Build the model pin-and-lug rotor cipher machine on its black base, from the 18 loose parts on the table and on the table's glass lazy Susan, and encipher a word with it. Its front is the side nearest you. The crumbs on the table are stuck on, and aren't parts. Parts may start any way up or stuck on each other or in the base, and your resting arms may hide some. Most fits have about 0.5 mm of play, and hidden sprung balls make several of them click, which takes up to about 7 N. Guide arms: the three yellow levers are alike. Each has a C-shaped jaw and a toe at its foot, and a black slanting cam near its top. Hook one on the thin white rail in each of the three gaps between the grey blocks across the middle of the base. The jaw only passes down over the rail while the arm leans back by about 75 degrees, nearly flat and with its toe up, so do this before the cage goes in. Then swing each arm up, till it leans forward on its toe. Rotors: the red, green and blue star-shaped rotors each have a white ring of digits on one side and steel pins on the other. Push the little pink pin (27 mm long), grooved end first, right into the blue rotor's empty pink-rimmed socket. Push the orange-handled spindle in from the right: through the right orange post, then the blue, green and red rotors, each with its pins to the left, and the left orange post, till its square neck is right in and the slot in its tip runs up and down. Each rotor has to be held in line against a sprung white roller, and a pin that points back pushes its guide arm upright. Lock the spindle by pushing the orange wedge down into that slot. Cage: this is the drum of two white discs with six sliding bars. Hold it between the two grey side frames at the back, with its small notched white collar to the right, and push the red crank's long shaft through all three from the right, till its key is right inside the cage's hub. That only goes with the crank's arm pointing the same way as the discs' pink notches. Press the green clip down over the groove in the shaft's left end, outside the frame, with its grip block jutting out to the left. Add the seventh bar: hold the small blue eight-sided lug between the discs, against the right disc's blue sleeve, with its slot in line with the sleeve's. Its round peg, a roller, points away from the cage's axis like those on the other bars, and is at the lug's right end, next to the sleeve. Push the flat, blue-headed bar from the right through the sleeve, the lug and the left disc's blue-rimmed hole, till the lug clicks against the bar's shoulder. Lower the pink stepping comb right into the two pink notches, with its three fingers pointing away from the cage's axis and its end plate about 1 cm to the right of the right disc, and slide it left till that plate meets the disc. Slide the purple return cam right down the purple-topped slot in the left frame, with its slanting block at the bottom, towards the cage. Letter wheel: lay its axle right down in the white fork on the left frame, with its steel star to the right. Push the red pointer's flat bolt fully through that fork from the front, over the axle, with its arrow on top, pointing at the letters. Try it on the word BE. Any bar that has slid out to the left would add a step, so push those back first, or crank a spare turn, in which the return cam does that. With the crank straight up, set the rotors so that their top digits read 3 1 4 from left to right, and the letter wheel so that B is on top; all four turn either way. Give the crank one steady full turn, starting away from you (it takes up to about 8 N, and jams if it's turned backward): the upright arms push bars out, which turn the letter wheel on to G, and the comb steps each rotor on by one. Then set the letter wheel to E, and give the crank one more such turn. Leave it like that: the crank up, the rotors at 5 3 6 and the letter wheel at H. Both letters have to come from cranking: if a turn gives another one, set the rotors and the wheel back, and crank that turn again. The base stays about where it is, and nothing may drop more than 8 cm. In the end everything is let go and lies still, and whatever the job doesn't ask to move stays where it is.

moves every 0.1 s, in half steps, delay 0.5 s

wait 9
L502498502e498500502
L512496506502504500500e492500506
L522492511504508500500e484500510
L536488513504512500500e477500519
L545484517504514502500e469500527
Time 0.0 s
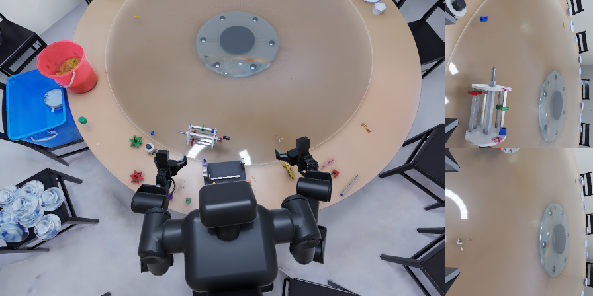C571 R572761347467557576593504537107e580754231 L438761338505555583600501493107e432758223

L553482518504516502500e463498533
L559480516506520500500e457496535
L560480512504522502500e453492537
L562486504502520502500e447488544
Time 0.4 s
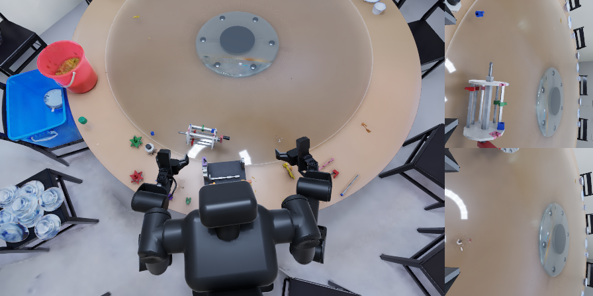C571 R572761347467557576593504537107e580754231 L442759340508554584599501489107e429757224

L560488500502520504500e445484544
L558496492498522504500e443478546
L552498486494522504500e441474550
L539504481492518508500e439468550
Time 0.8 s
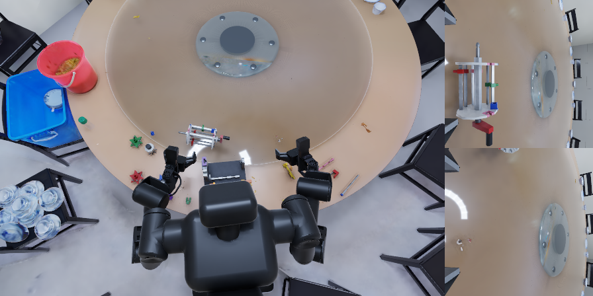C571 R572761347467557576593504537107e580754231 L453756343519551584597502477107e422757230

L527508477490514510500e441462546
L515516472488514510500e441456542
L501520470486510512500e443452536
L487524466482506515500e447448538
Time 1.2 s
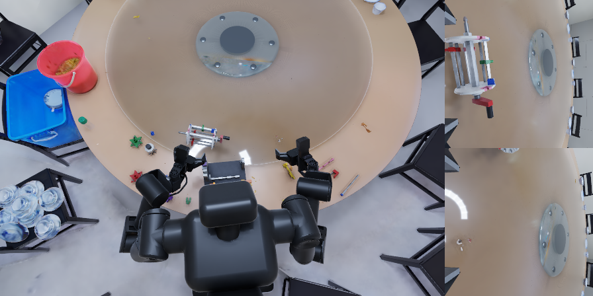C571 R572761347467557576593504537107e580754231 L466754341531552580593503462107e410753239

L475524469480504517500e449446536
L463522469479500519500e453444531
L453520469479496519500e457442525
L445518472481494519500e460442517
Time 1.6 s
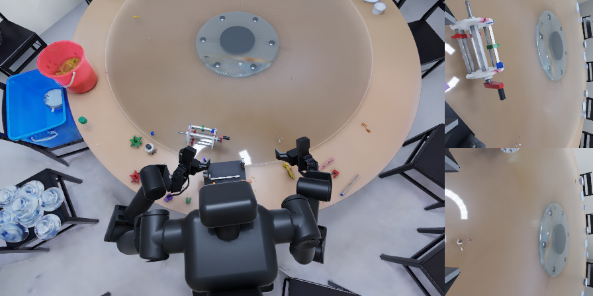C571 R572761347467557576593504537107e580754231 L471756335535561572588505453107e398745248

L441514472481492519500e464444513
L439510474479490519500e468446511
L439508476481490519500e474448509
L439504480485490518500e478454505
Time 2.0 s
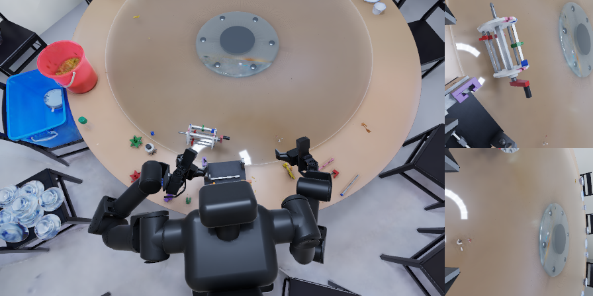C571 R572761347467557576593504537107e580754231 L465761328528575560586508450107e388734255

L445500480484490516500e482458501
L453498483486490512500e484464500
L462498487490490510500e488472498
L472498491494492508500e492480496
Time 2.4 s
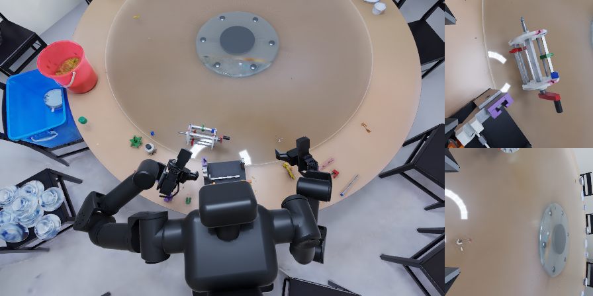C571 R572761347467557576593504537107e580754231 L453764321514586549588512454107e381722257

L484500494496496504500e496488498
L492500498e498496500
hold
hold
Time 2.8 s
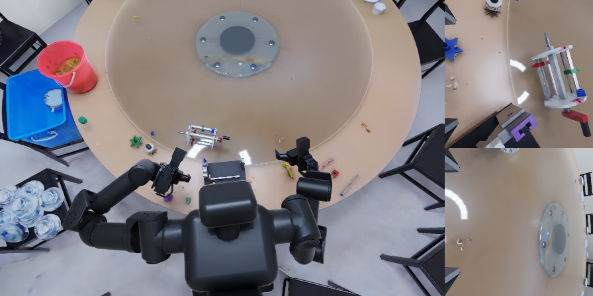C571 R572761347467557576593504537107e580754231 L443763317502592540590516459107e377714258

hold
hold
R516500488496496496500
R533500475492492492500
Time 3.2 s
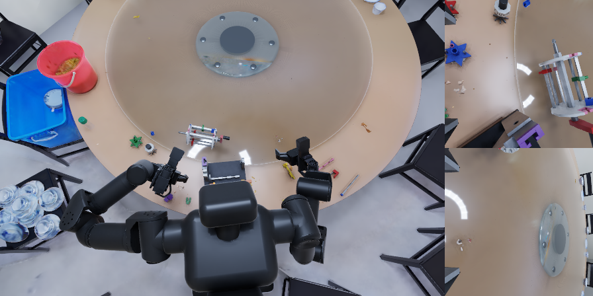C571 R572761347467557576593504537107e580754231 L440763316498592538590518461107e376712257

R551496464488490488500
R559494458486486486500
R557494460488488486500
R557496458488488486500
R557494454486484488500
R561492454484484486500
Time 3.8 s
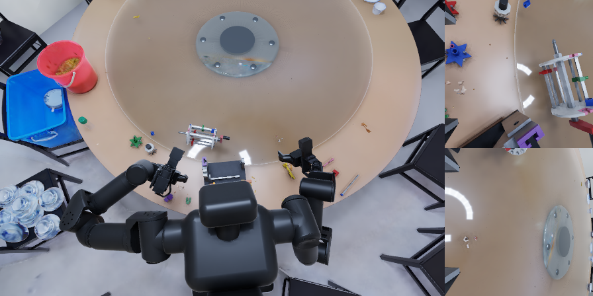C571 R576761343466561572591502541107e586752230 L440763316498592538590518461107e376712257

R539496473490492490500e540458483
R537496471490488492500
R549494457484480490500
R555496460486484488500
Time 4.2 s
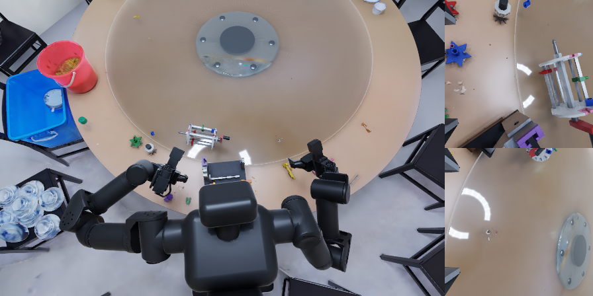C571 R586760335464570561586499551107e598743226 L440763316498592538590518461107e376712257

R553498458484480488500
R555498452480476489500
R543498469486484492500
R535504473486482492500
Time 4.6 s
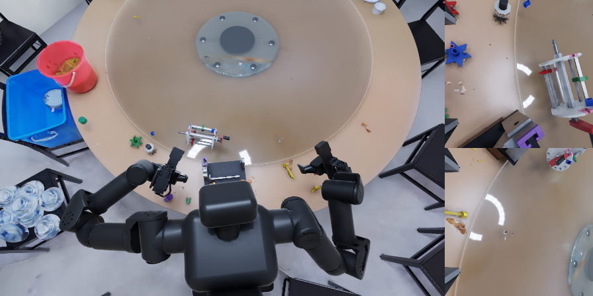C571 R595758327462578550579499561107e607734223 L440763316498592538590518461107e376712257

R535506469482478493500
R531504475486484494500
R523508481488484496500
R521510481486482496500
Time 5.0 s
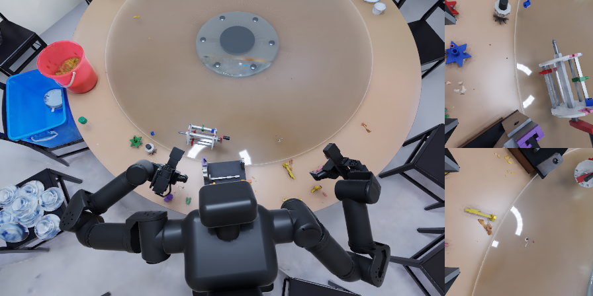C571 R605757319461585535569502572107e614722220 L440763316498592538590518461107e376712257

R520510483488484494500e524458511
R516506490492488496500e520460507
R512508490490488498500
R508510492490488498500
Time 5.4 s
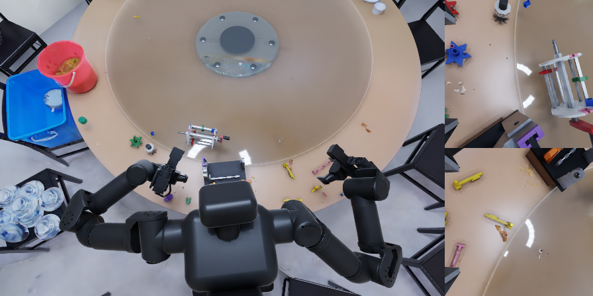C571 R610758314461590520558507581107e619715220 L440763316498592538590518461107e376712257

R506510492492490498500
R506508492494490498500
R506508494494490500500e514470512
R506508494492492500500e516464514
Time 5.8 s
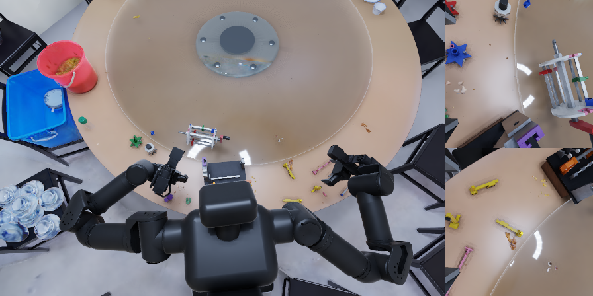C571 R614760311461592509549512586107e623709222 L440763316498592538590518461107e376712257

R508506494492494498500
R504504496
hold
hold
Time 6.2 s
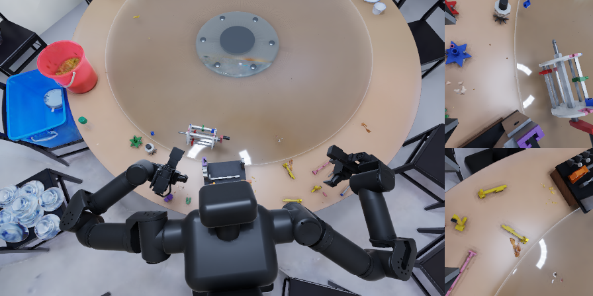C571 R615761310462592501542516589107e625706225 L440763316498592538590518461107e376712257

hold
R494516488504494504460
R487532476508490508460
R483548464508490512460
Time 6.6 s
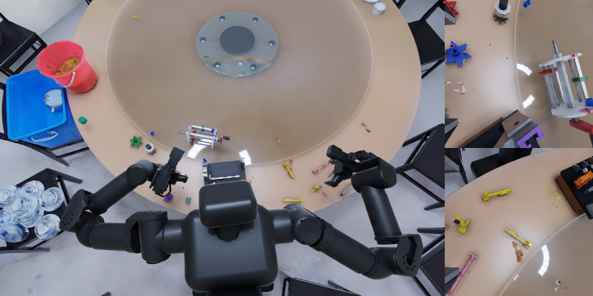C571 R616762309462592497539519590107e627702226 L440763316498592538590518461107e376712257

R481556461510486514460
R481554461508488514468
R479554461508488514480
R477556461510486514493
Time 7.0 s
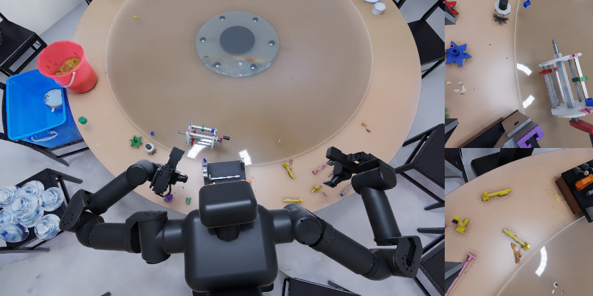C571 R615764308460592498536518592089e626703225 L440763316498592538590518461107e376712257

R477560461510488514500
R485542472506492510500
R481542475506492510500
R475552473508490510500
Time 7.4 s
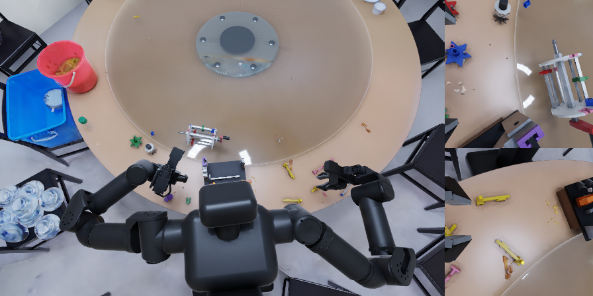C571 R611775301452588500525513596038e621706218 L440763316498592538590518461107e376712257

R473558467506490512500
R481542477506492510500
R482536485504494506500
R480534491504496504500
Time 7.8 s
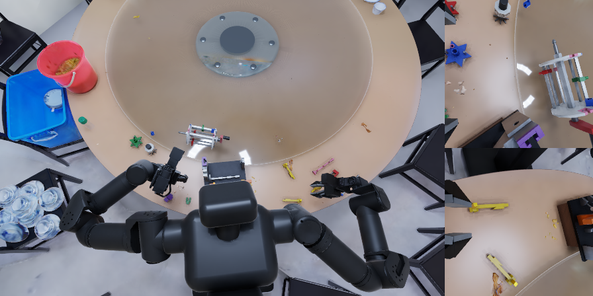C571 R606785294445583501515508598034e618709215 L440763316498592538590518461107e376712257

R480530491504498504500
R484524492502498504500
R488518494
R490516496502498502500
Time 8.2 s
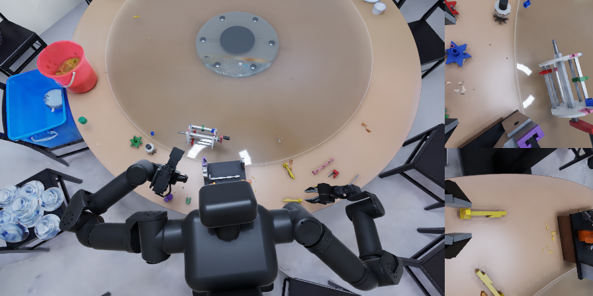C571 R602794288439579502508504600034e617713215 L440763316498592538590518461107e376712257

R492512498
R494510498
R494508498502498502500
R494510498
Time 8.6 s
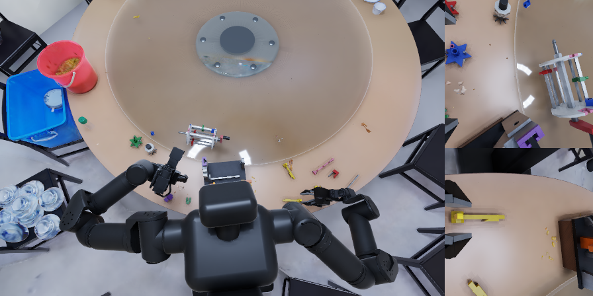C571 R598800286437578502506502600034e616716216 L440763316498592538590518461107e376712257

R494510498
R494508500
R496504500
hold
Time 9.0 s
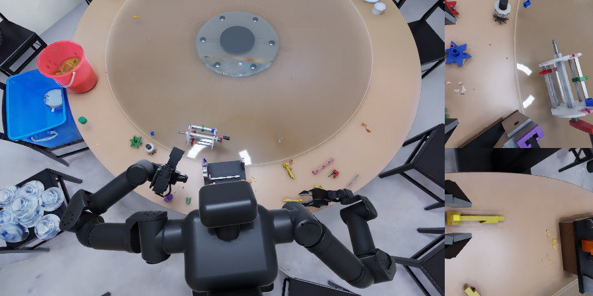C571 R597802286436577502504501600034e615717216 L440763316498592538590518461107e376712257

hold
hold
R490514500502498502500
R484522500
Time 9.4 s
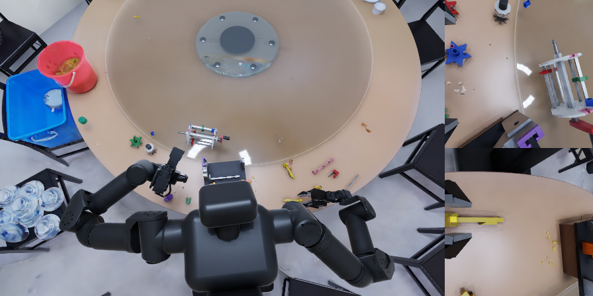C571 R596804285436577502504501600034e615718217 L440763316498592538590518461107e376712257

R484522498
R486518500
R488516500
R494508500
R496506500
R494508500
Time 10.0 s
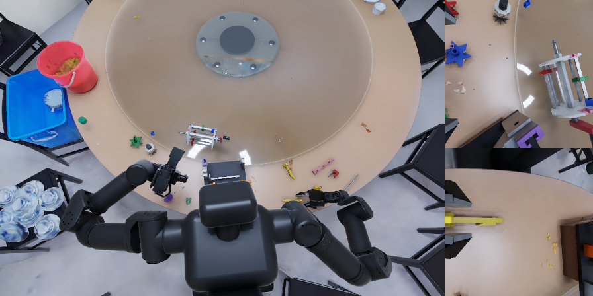C571 R594807285435576502503500600034e615720217 L440763316498592538590518461107e376712257

R492508500
R494508500
R494508502
R494508500
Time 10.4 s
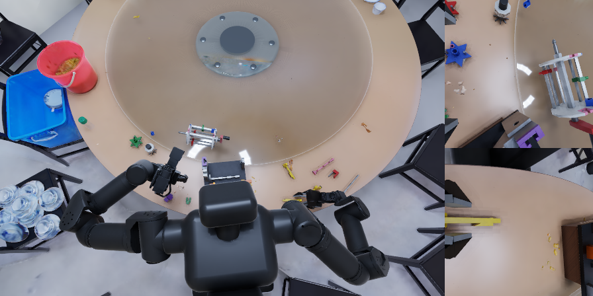C571 R592809285435576502503500600034e614721218 L440763316498592538590518461107e376712257

R498504500
hold
hold
hold
